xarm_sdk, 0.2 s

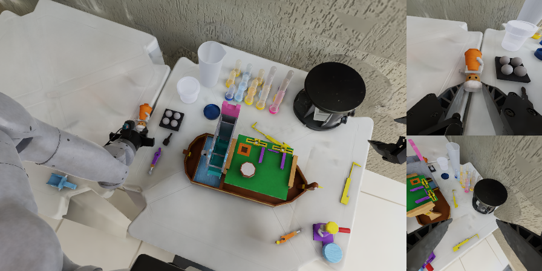R 498 -303 290, 45 42 -79, 81 -56 16, 82. L 401 349 15, 74 16 -66, 21 -98 0, 32. Camera 100 12 897, 37 13 -92, 34 -94 0
right.set_servo_cartesian([498.1, -302.6, 290.0, 168.3, -36.4, 62.3])
right.set_gripper_position(845)
left.set_servo_cartesian([401.1, 348.7, 15.1, 179.8, -49.0, 12.1])
left.set_gripper_position(325)

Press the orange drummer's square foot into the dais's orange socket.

right.set_servo_cartesian([498.2, -302.7, 290.1, 168.3, -36.5, 62.3])
right.set_gripper_position(850)
left.set_servo_cartesian([403.9, 350.1, 41.2, 181.2, -49.1, 9.6])
left.set_gripper_position(0)
